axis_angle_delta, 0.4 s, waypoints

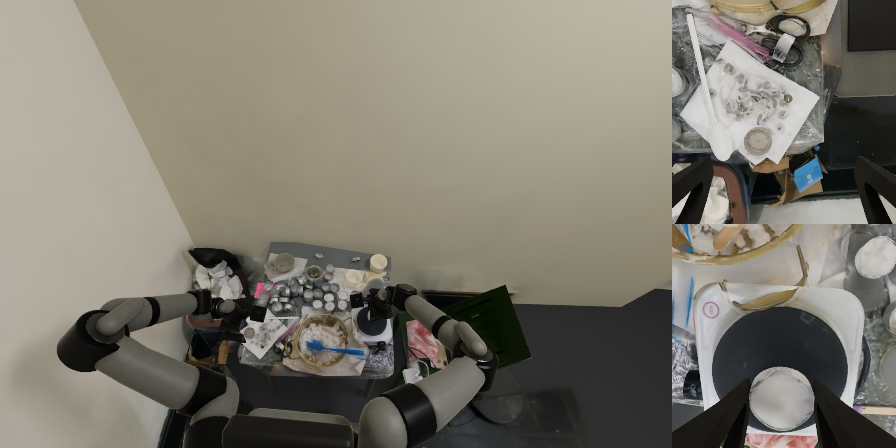R 450 -180 105, -4 24 -97, 99 15 0, 39. L 350 232 155, -1 -30 -95, -100 5 -1, 89. Camera -68 -53 1177, 65 2 -76, 6 -100 3

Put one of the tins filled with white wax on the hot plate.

right position: -0.1 0.0 -1.9; rotation: 0.62 -0.66 0.42 0.4; gripper: 2.7
left position: 0.0 0.0 0.0; rotation: 0.55 -0.83 0.09 0.1; gripper: 9.0
